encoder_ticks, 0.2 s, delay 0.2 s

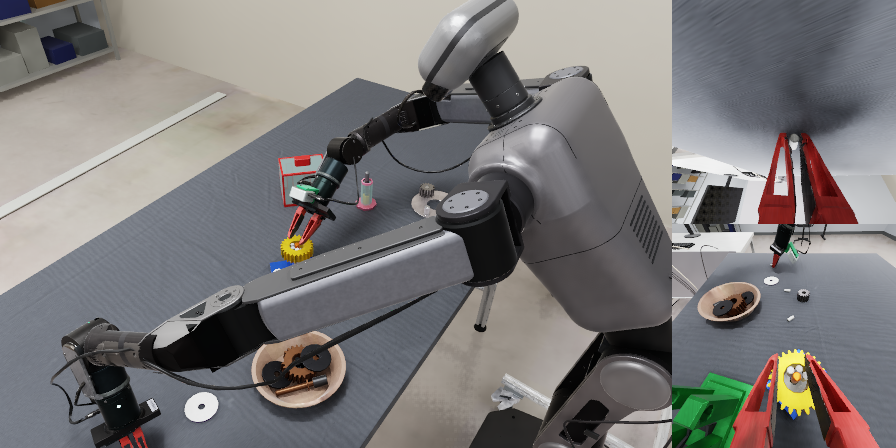R joints 19 158 -84 0 -30 -26, 439 71 125, 3 84 -54, 100 -3 0, 29. L joints -17 138 -146 8 87 26, 396 599 13, -39 16 -91, -37 -93 0, 9. Camera -140 808 906, 42 -66 -63, -84 -54 0
2269,3845,1096,2044,1707,1750,29,1849,3621,390,2141,3042,2340,9

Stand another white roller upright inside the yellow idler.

2269,3845,1096,2044,1707,1750,30,1831,3585,460,2144,3064,2309,0
